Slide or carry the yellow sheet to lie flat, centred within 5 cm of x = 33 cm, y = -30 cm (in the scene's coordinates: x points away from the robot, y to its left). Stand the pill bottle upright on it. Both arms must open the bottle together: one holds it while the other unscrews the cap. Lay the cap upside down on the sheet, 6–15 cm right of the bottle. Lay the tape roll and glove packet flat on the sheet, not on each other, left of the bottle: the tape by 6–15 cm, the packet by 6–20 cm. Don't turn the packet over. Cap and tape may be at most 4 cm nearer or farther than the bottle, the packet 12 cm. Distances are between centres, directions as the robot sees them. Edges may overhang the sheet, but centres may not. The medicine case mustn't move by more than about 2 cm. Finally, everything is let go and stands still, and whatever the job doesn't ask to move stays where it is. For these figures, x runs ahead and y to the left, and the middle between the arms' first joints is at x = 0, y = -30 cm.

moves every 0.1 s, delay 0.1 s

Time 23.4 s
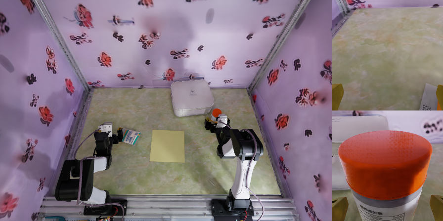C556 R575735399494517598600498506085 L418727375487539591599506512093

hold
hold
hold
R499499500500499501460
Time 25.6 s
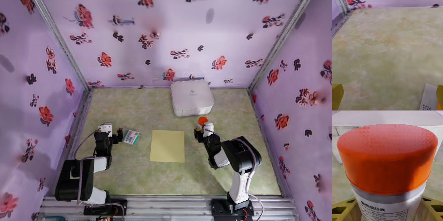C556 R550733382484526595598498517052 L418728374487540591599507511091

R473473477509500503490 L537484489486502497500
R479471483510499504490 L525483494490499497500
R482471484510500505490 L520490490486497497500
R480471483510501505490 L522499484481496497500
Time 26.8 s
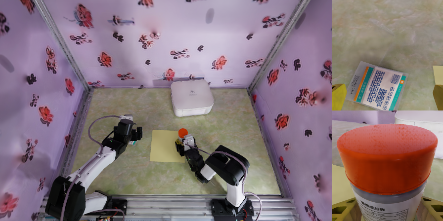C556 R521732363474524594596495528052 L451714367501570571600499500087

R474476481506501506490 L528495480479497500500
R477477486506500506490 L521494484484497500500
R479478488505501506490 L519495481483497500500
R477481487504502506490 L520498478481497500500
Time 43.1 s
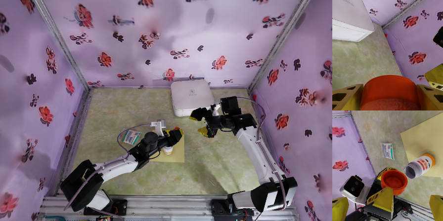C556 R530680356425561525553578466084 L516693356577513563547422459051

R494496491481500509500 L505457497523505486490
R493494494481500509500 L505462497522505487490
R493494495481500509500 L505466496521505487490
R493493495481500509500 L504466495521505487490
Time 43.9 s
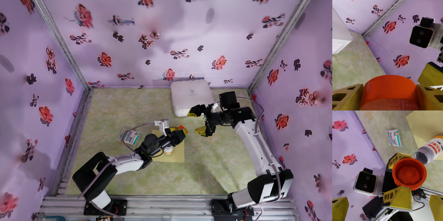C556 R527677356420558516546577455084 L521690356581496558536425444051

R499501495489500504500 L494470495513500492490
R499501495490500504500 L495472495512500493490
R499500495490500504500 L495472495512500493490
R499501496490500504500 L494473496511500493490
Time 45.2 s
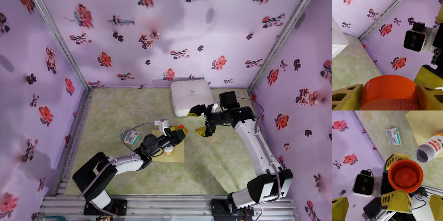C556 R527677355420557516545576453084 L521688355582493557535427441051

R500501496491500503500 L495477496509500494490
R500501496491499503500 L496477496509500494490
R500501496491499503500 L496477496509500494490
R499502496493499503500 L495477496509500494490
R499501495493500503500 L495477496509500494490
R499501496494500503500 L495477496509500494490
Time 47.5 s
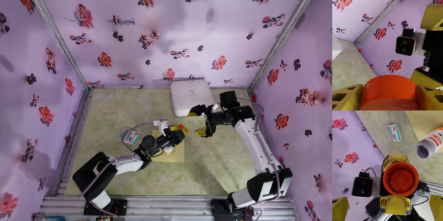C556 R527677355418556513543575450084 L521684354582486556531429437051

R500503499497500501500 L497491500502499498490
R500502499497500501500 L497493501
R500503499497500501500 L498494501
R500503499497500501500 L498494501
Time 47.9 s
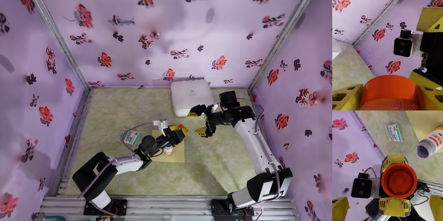C556 R527677355418556513543575450084 L521684354582485556531429436051

R493511497495497500500 L499497501
R487517495493494500500 L500499500500500500490
R485519495493494500500 L500500501
R484519494493493499500
R484515492494493500500
R485513493495493500500
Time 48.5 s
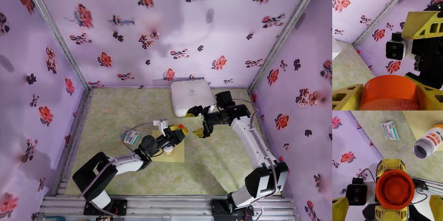C556 R523682355418557507546571447084 L521684354582485556531429436051

R488510493496494500500
R489508494497495500500
R489506494498495500500
R488507494498494500500
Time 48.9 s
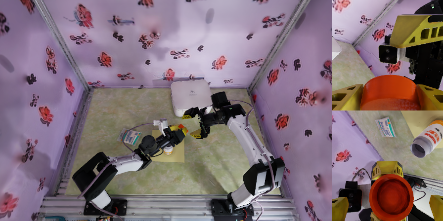C556 R521684354418558503548570446084 L521684354582485556531429436051

R487508495497494500500
R488507496498495500500
R491503497499496500500
R494500497500496501500
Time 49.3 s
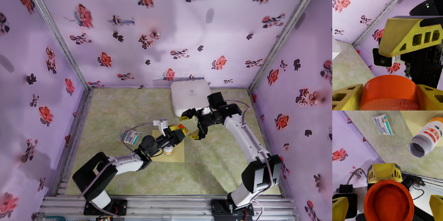C556 R519686354419558499549568446084 L521684354582485556531429436051

R495500497500497501500
R495500497500497501500
R495500497500497501500
R495501497500497501500
R495501497500497501500
R495501497500497501500
R495501497500497501500
R495501497500497501500
R496501497
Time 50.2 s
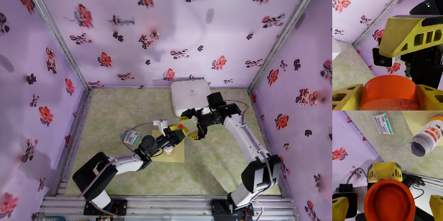C556 R518686354419558499550568446084 L521684354582485556531429436051

R497500498
hold
hold
hold
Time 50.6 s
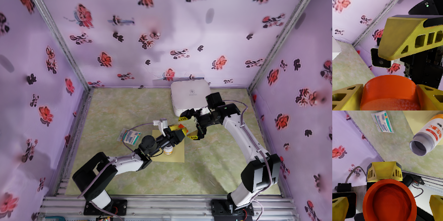C556 R517686353418558498550569447084 L521684354582485556531429436051

R497501498
R495502497
R496502497
R498502499
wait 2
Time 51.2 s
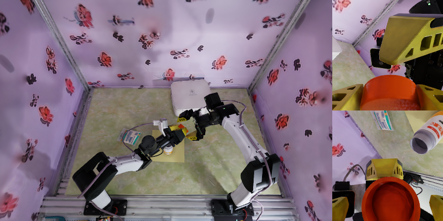C556 R516686352418558496551569448084 L521684354582486556531429436051

hold
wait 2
R500502500
R501502499
hold
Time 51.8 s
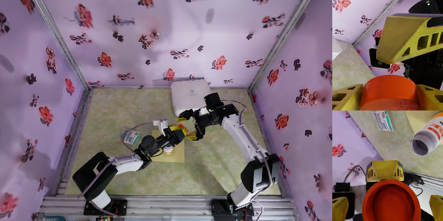C556 R516687353418557497550569448084 L521684354582486556531429436051

hold
hold
hold
hold
hold
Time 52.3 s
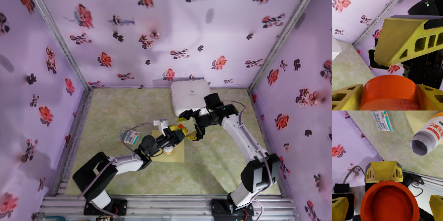C556 R516687353418557497550569447084 L521684354582486556531429436051

R500498499
R500498499
R500498499500500499460
R500498499500500499460
R500498499501500499472
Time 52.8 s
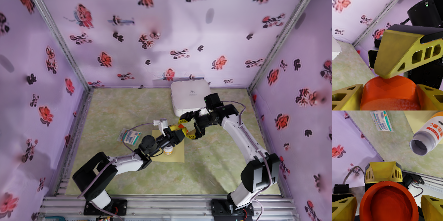C556 R516687353418557497550568447053 L521684355582485556531429436051

R501498499501500500485
R500498499501500500485
R500498499501500500485
R500498499 L500500500500500500531
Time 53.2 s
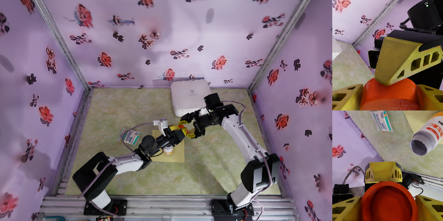C556 R516687353418557497550568447053 L521684355582485556531429436051

R500498499 L500500500500500500531
R500497499 L500500500500500500520
R500497499
R500497499
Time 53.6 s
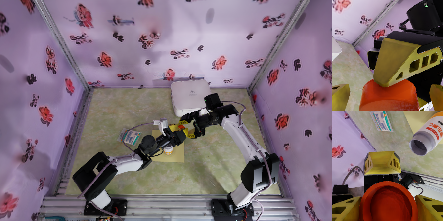C556 R516687353418557497550568447053 L521684355582485556531429436080

R500497499
R500497499 L487501492499499500513
R500497499 L474502484498499500513
R501497500 L462502476498498501508
R500499500 L468497478
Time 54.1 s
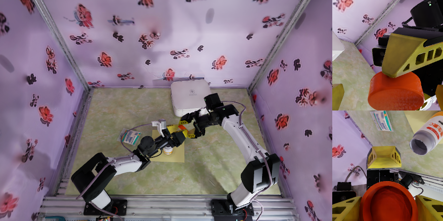C556 R516687352418557497550569447053 L516686352581487557533429438093

L469502487493495500500
L468518495485491503500
R502506499506497495490 L462533502478487505500
R504513497512494490490 L460537506474483505500
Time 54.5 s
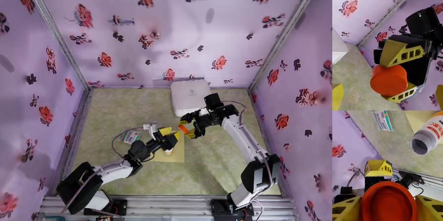C556 R516687352418558497550568447053 L507683349578489561535426442093

R506519496518492486490 L460541510472481506500
R509522495521490484490 L459546510471480507500
R511524497523490483490 L457549510470480507500
R511524501524489483490 L456550509470479507500
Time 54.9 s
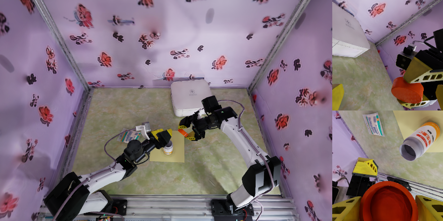C556 R517692349427568500563568462053 L498689353568505573545418464093

R511525502525489482490 L456549507470480507500
R510524504525489482490 L456546506471480507500
R510523504526489482490 L457540506473479506500
R511522505526489483490 L458533506474479505500
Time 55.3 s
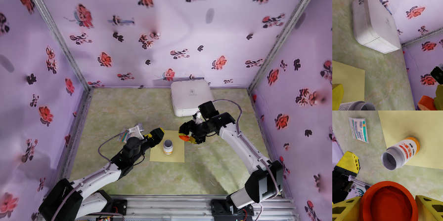C556 R519700346438578507577562482053 L487701357553530579554416495093

R511521507527490483490 L458529506475479505500
R511521508527490482490 L457528505476479505500
R510520509527490482490 L457530503475479505500
R510519510527490482490 L458534501474480506500
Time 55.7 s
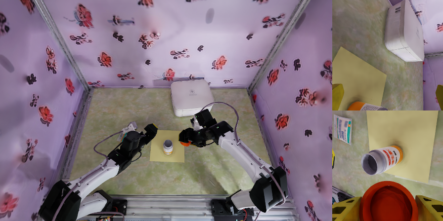C556 R521707344450585517586550503053 L477706361538547579555419521093

R511518511527490482490 L458538501473480507500
R510517512528490482490 L457540499473480507500
R509517513528490483490 L457539497473480507500
R509517513528490483490 L457537496473480507500
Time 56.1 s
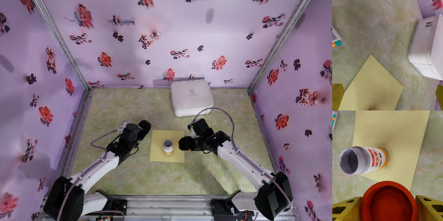C556 R523714341460587529591534522053 L466714365523565572553429547093

R506519515529491484490 L458536495473480507500
R504520515531492485490 L458535494473480508500
R496523517529494490490 L461532491475482508500
R492521520527497495490 L466528488478484507500
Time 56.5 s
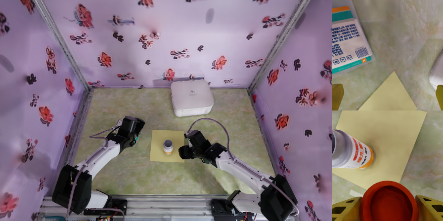C556 R524725339469585543591515538053 L457722369509580559545444569093

R488516523524499499490 L470524485481487507500
R487511524521500500490 L474520485483489506500
R489506522517501500490 L479516485486491506500
R492506519512501499490 L480515486487491506500
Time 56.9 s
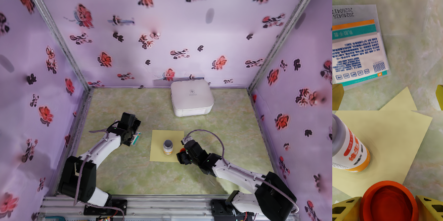C556 R521732341468578554590508542053 L451726370503587550540453579093

R496506516509501498490 L480515485487491506500
R498509514506501497490 L479515486487491506500
R500511511505501495490 L479514486487491506500
R501512509504501495490 L480513485487492506500
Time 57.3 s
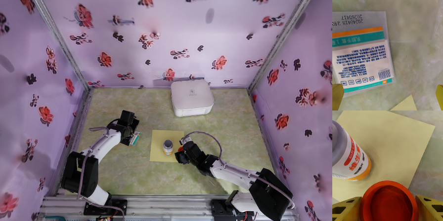C556 R520733343467575557590507543053 L449729371500590544537459583093

R501512508503501495490 L481513485488492506500
R502513508503501495490 L481513484488492506500
R502511508503501495490 L482512484488493506500
R502508508503501495490 L485510483490494506500
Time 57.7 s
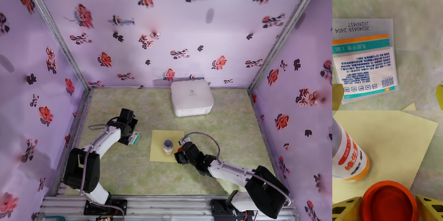C556 R519736343468576557590507543053 L446730371498592540534463587093

R502506507504501496490 L487508483491495506500
R503505507504501496490 L488508482492496506500
R503505507504501496490 L488507483492496505500
R503505507503501496490 L489507483492496505500
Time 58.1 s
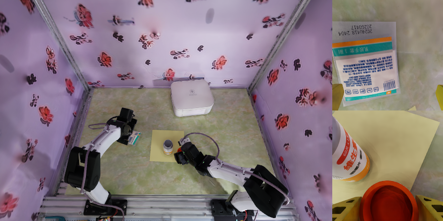C556 R519736343468576557590506543053 L446730371497592539533464587093

R503504508503501496490 L489507483492496505500
R503505507503501496490 L489507483493496505500
R503505507503501496490 L489507484493496505500
R503505507503501496490 L489507484493496505500
R503505507503501496490 L489507484493496505500
R503505507503501496490 L489507484493496505500
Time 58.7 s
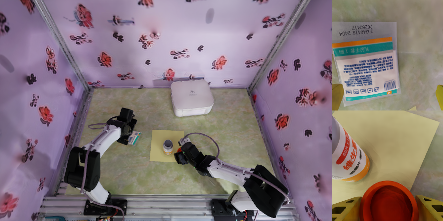C556 R519736343468575557590506543053 L446731371497592539533464587093

R503504506503501496490 L489507484493496505500
R502501505502501497490 L490507485493497505500
R501499504 L493506487494498504500
R500499503 L495505490496499503500
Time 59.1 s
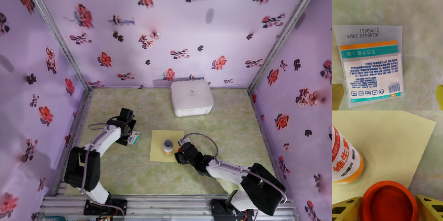C556 R520737344471576559591502542053 L444731369493593536532468589093

R499499502 L497504493497499502500
R499498502 L498503494497500501500
R499498502 L498503494497500501500
R499498502 L499503494
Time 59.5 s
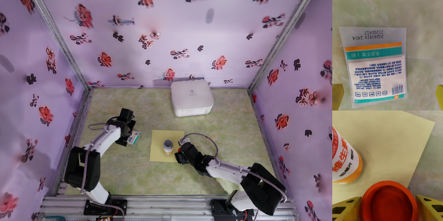C556 R520737344471576559591502542053 L443731369492593535531469590093

R499498502 L499503495
R499498502 L499503495
R499498502 L499503495
R499498502 L499503495
R499498502 L499503495
R499498502 L499503495
R498498502 L499503495
R498498502 L499502496
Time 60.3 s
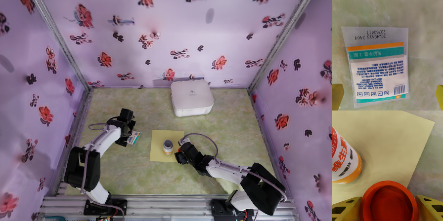C556 R520738344472576559591501542053 L443732368492594534532470590093

R498498502 L499502497
R498497502 L500502498
R498497502 L500502498
R498496502 L500502498
R498496502 L500512497497497501500
R498496502 L500523495494495501500
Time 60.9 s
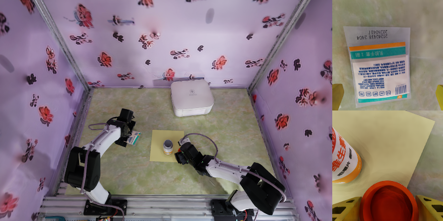C556 R520738344472576559591501542053 L443732368492594534531470590093

R498496502 L500528495493496501500
R498497502 L501526496493497501500
R499497501 L501519498496499501500
L502515500497499501500
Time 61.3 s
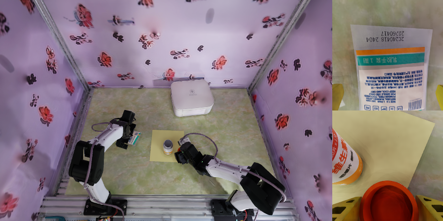C556 R520737345472576559591501542053 L442741366489596525528479594093

L502512502498500501500
L502511502498500501500
L503507504
L503506505
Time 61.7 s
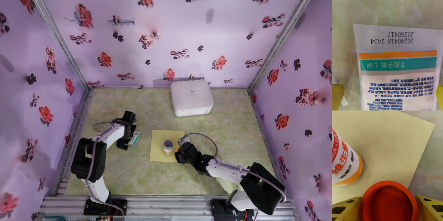C556 R520737345472576559591501542053 L442743366488597522528482594093

R500504500499500499490 L504506508
R500509501498500498490 L504506510
R500509501 L504506509
R500511501498500498490 L504505508
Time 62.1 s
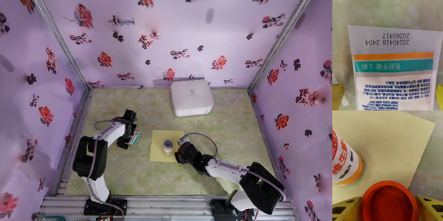C556 R520739345473577558591501542053 L442743368487597521528484595093

R500510501498500498490 L505505508
R500510502 L506505509
R499508502498500499490 L505505508
R500506502 L505505509
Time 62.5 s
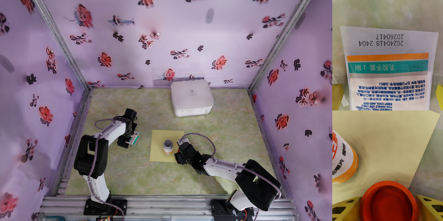C556 R520742344475579556591499542053 L442743369486597520528484595093

R499506502499500499490 L506505511
R499505501 L506505511
R499504501 L506505508
R500502501 L505505505
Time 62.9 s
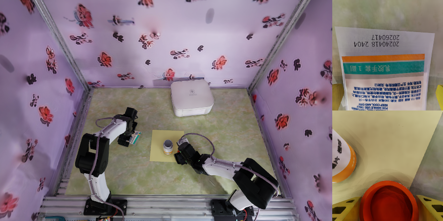C556 R520743344475579556591499542053 L443743371486597520528484595093

R500502501 L505505504
R500502501 L505505504
R500502501 L505505504
R500502501 L505505504
R500502501 L505505504
R500502501 L505505504
L504505504
L504505504
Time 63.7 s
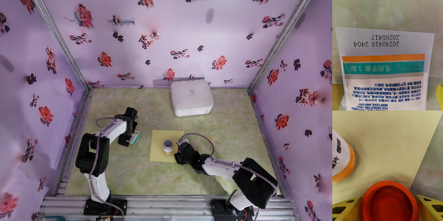C556 R520743344475579556591499542053 L443743371486597520528484595093

L505505504
L504505504
L504505504
R501501500499500500514 L504505503
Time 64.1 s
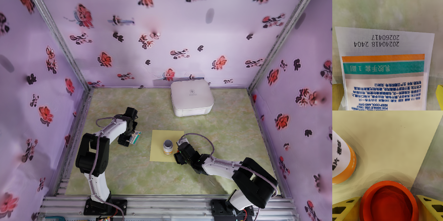C556 R520743345475579556591499542053 L443743371486597520528484595093

R501501500499500500511 L504505503
R501501499499500500509 L504505503
L504505503
L504505503
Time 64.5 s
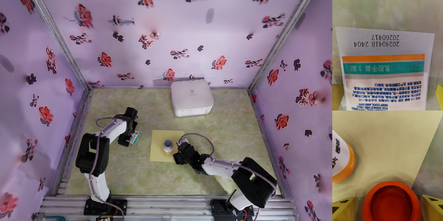C556 R520744345475579556591499542064 L443743371486597520528484595093

L504505504
R502485494 L505505504
R505472488 L504505503
R507458484 L504505503
